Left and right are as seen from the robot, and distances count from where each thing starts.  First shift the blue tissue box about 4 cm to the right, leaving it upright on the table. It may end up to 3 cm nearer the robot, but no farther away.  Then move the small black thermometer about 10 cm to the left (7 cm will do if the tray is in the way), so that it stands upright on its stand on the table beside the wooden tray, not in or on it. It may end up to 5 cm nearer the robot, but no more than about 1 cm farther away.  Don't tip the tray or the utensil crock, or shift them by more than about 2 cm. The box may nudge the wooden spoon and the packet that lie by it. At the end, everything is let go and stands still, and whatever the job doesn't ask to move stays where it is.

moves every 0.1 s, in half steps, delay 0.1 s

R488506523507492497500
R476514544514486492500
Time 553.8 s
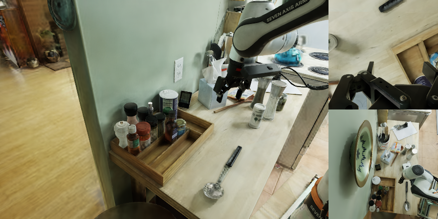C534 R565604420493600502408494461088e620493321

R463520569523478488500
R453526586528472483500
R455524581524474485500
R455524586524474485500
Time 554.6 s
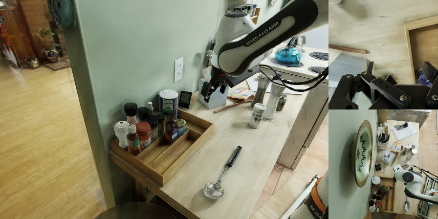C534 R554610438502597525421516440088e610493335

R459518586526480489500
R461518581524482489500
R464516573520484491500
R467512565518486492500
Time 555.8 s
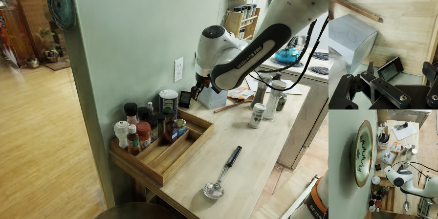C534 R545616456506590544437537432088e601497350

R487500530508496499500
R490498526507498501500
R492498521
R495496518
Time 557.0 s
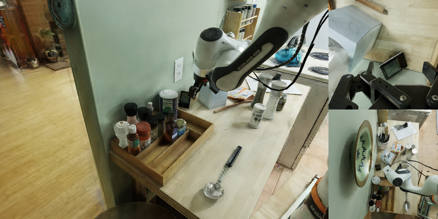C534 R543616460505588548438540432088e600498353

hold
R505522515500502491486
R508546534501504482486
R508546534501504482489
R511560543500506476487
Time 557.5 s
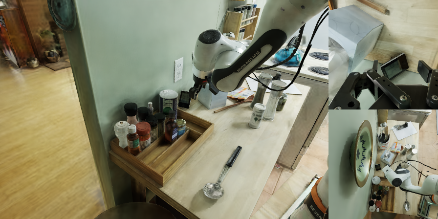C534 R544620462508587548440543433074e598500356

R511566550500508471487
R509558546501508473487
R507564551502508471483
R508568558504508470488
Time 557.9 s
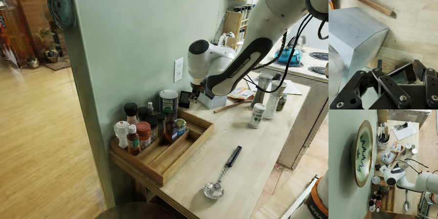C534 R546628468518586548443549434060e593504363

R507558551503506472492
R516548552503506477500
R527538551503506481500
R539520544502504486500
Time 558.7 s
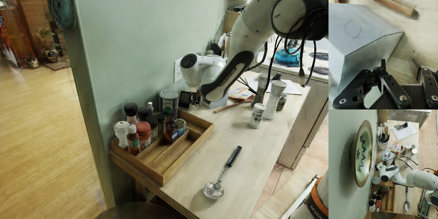C534 R553640480531582549448558437050e586514374

R533494510
R529496507
R526496504
R523498503
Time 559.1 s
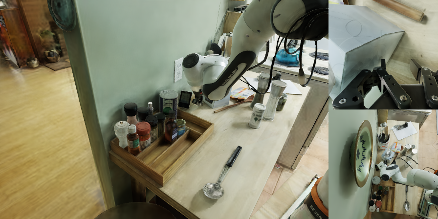C534 R556639481533581549448559438050e587514375

R525498502
R525498502
R525498502
R521500497
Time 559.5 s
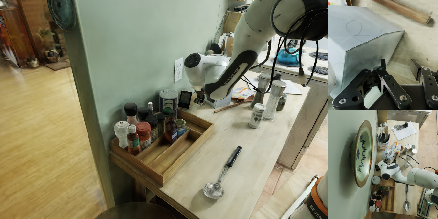C534 R559639483533580549448559439050e587514375

R515500494
R509500491
R508500492
R508500492
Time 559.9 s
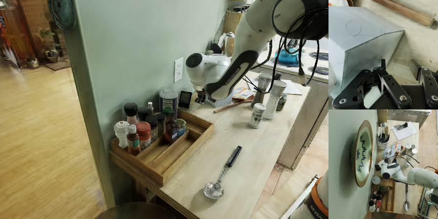C534 R560639483533580549448559439050e588514375

R508498492
R506498493
R504496494
R502494495
R503494497
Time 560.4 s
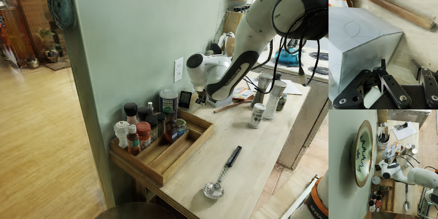C534 R561640483533581549449559438050e588514375

R501494497
R501494497
R499496498
hold
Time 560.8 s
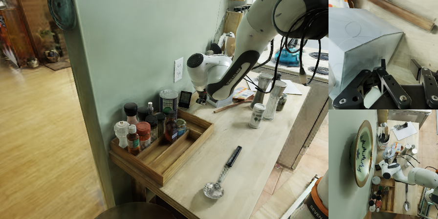C534 R561639483533581549449559437050e588514375

hold
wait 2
R481484487493494510500
R462468473488488518500
R443450470484480527500
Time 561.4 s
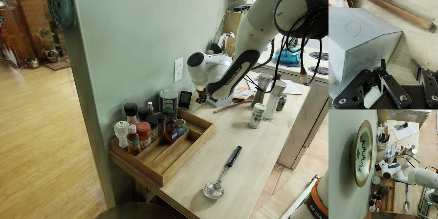C534 R560639482531582548449557436050e589513374

R432438471480476533500
R432440484478474534500
R435450496478474534500
R453470503485480524500
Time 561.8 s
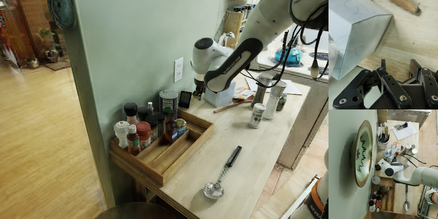C534 R549629479509591540448539424050e595508371

R457486506485480524500
R456496509482478528500
R462502508486482522500
R463504514485480526506
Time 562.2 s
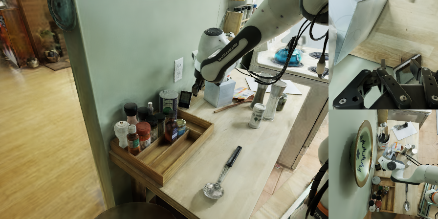C534 R544625479494594533452526416050e600507372

R459508516484480527506
R459512516485482524500
R461512521486484524500
R461512520486486522500
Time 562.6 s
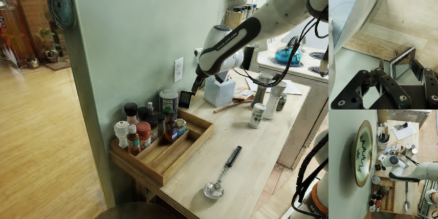C534 R542625479482595527457517411056e604508374

R459512516484484523500
R463510514485486520500
R464508514483486521500
R464506514483486521500
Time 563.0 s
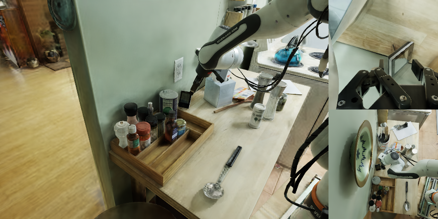C534 R539626481471594520463508408056e608511378

R468506512486490517500
R474504511488494512500
R477504508491496509500
R480502504492498506500
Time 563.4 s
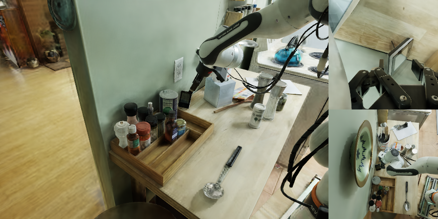C534 R537626482465592516466503406056e611513381

R482502504493498505500
R484502503493498503500
R486502504495498502500
R492502506
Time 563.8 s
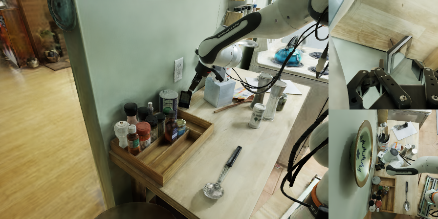C534 R535626482464592513467501406056e611514382

R495502504
hold
hold
hold
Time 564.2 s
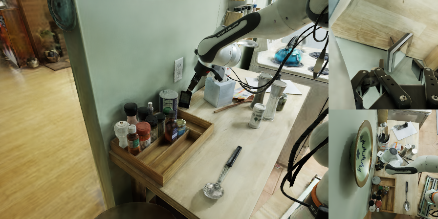C534 R534627483463592512467499406056e611515384

R503500497
R503500497
R504500498
R504500498
R504500498
R504500498
R496518500
R487536499500498500500
R478556501
R474568505502496499500
R473558503
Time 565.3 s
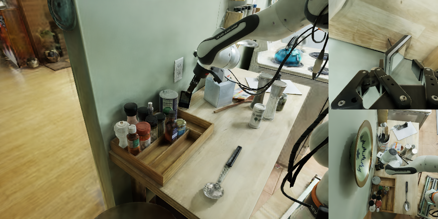C534 R533630481463592510468498405056e611517385

R474542501
R478522494502512504500
R484508488499524503500
R487502480495536504500
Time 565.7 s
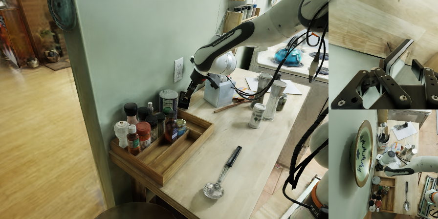C534 R530636479463592509469497405056e609519388

R487500471493542505500
R489494465493546505500
R492490462493548503500
R492488462493544503494
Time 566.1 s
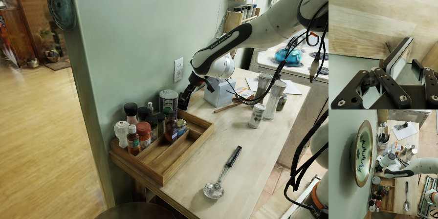C534 R527637476462592511455492411056e608518386

R492486462493538505494
R491488465493528505494
R491490469493520505500
R492490477495516504500
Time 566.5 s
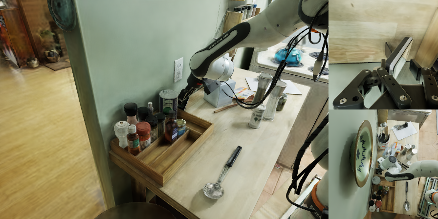C534 R525636471462592511444487419048e605515383

R490490478497512503500
R490492478497510503500
R488492479496510506500
R488492479496510506500
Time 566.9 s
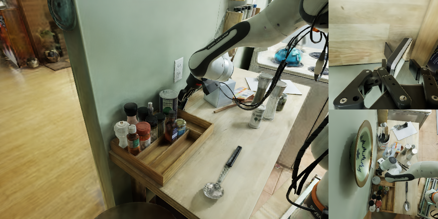C534 R523636468461591510442484420048e605515382

R490490478496510506500
R495492483497508503500
R499492487497508503500
R502492490499508503500
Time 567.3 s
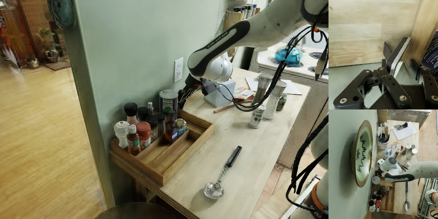C534 R521636466459591509442481421048e605515382

R503492492499508503500
R504494494500508500500
R504494494500508500500
R504494494500506500500
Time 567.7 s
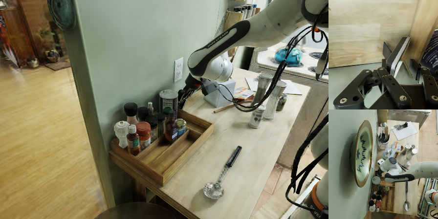C534 R521635465458591508441480422048e606514382

R503496497
hold
hold
hold
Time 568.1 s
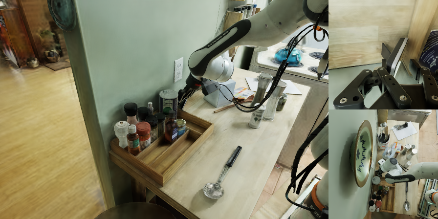C534 R522635465459591509440480423048e605513381

hold
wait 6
R501504506491504509500
R502510510479510518500
R502514514470514526500
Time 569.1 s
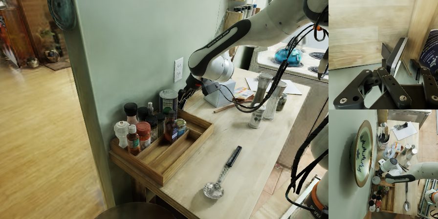C534 R522635465457590509437477426048e607514382

R500518515464512533500
R491520515463510536500
R482520514462508539500
R474520510466508537500
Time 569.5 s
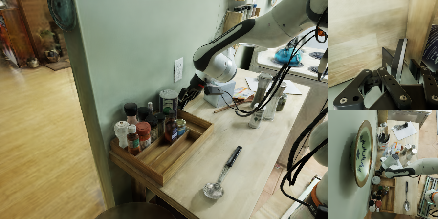C534 R524638466446584499434457438048e612518387

R468516507471506533500
R470512507479502527500
R471506504487498521500
R472502501492496517500
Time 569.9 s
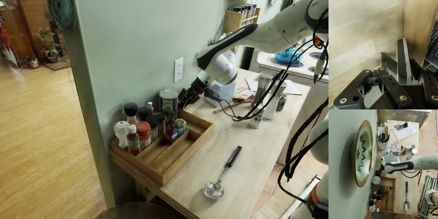C534 R521641466437577493436444447048e617524392

R478496501497494512500
R480496494496494511500
R479496487497494508500
R481496487497494508500
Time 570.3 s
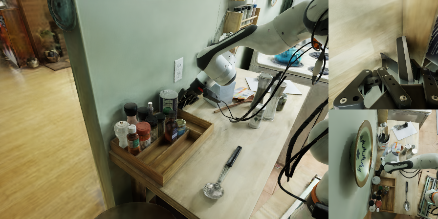C534 R520641466436576493437442448048e617526393

R481496487497494508500
R481496487497492508500
R481496487497492508500
R481496487497492508500
R481496487497494508500
R484496488497494508500
R484496488496496506500
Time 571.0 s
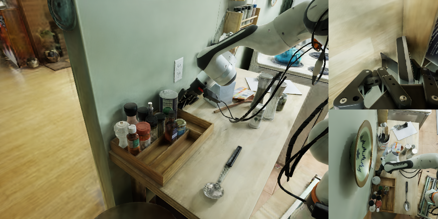C534 R520641466435575493438442447048e618526393

R484496488495496504500
R484498488495496504500
R484498488497496503500
R484498488497496503500
R485498487497496503500
R482498484497496503500
R481498482497496503500
R480498478495496504500
R477498477495496502500
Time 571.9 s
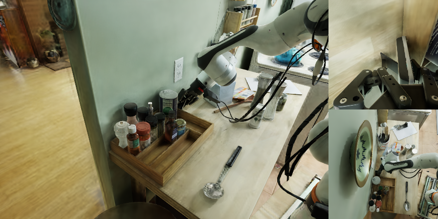C534 R519641466434575493439441447048e618526393

R477498477495496502500
R479498477
R480498478
R480498478
R480498478
R480498478
R480498478
R480498478
R480498478
R480498478
R480498480
R480498480
R480498480
R491498489
R500498500
R514484502
R526472504
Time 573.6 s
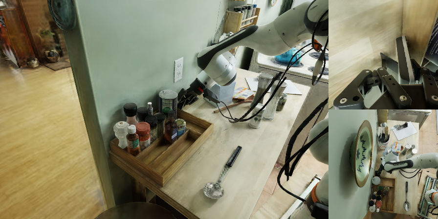C534 R519640466434574491440440447048e619526393

R543452503
R561436504
R577416490508500492506
R587404475513498485506
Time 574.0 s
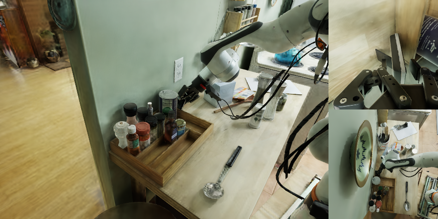C534 R522633467431572489443437448050e621522390

R587396444522496475521
R583394422528496466517
R578410419528496464523
R577428427527498462513
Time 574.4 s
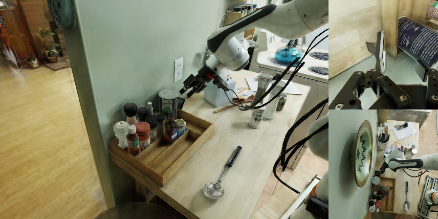C534 R526617459435576494442445440074e620510377

R572460451519502468506
R565482473514504476500
R558496492508504483500
R549500502504504489500
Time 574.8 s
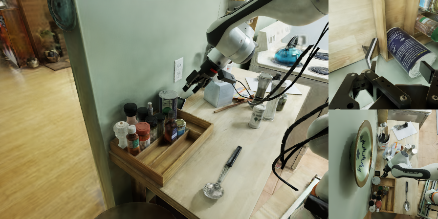C534 R530612452444583499437456436080e614501363

R541500508503504492500
R535498511504502494500
R530496509504502494500
R519496504
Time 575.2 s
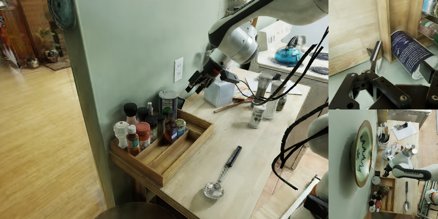C534 R534613453445583500435457437080e614500361

R511496500
R504498498
hold
hold
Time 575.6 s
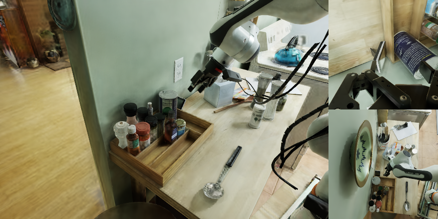C534 R536612453447585501434459436080e613499360

R496502502
R496502502
R495502502
R494502501
R494502501
R495502502
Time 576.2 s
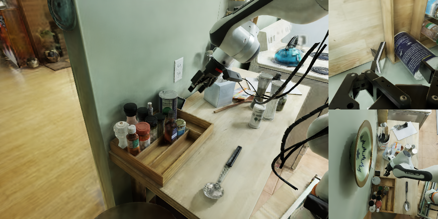C534 R536612453447585501434460436080e613499359

R497502503
R497500503
R497500503
R497500503
R497500503
R497498503
R498498505
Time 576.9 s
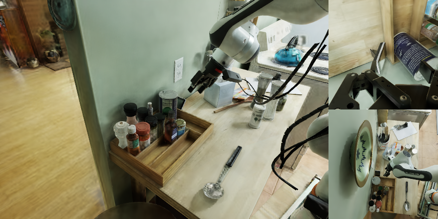C534 R536613453447585500435459437080e613499360

R497498503
hold
hold
hold
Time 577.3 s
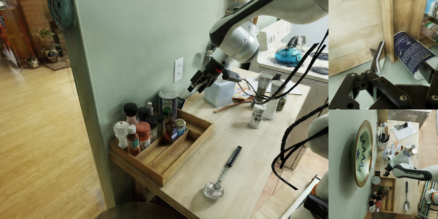C534 R535612453446584501435459437080e613499360

hold
hold
hold
hold
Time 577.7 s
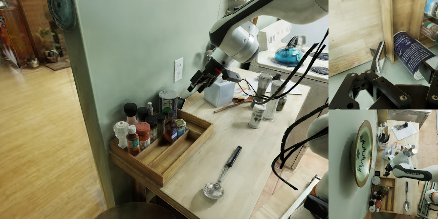C534 R535612453446584500435459437080e613499360

hold
hold
hold
hold
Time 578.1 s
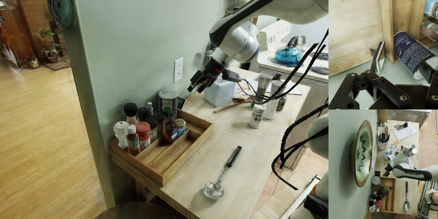C534 R535612453446584500435459437080e613499360

hold
hold
hold
